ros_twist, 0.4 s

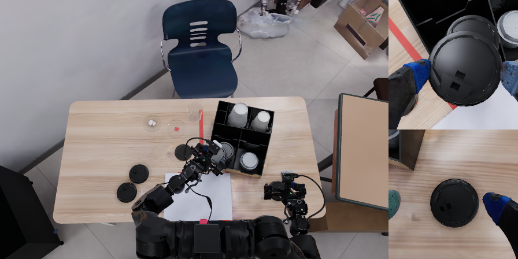R 222 -317 85, 58 3 -81, 4 -100 -1, 94. L 342 -47 148, 54 -48 -69, -67 -74 -1, 75. Camera -20 46 1293, 38 0 -92, -1 -100 0

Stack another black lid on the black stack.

right_twist: {linear: {x: -0.004, y: -0.008, z: -0.017}, angular: {x: 0.01, y: -0.01, z: 0.00}}
right_gripper: {position: 0.094}
left_twist: {linear: {x: 0.011, y: -0.021, z: -0.003}, angular: {x: -0.01, y: -0.02, z: -0.02}}
left_gripper: {position: 0.062}
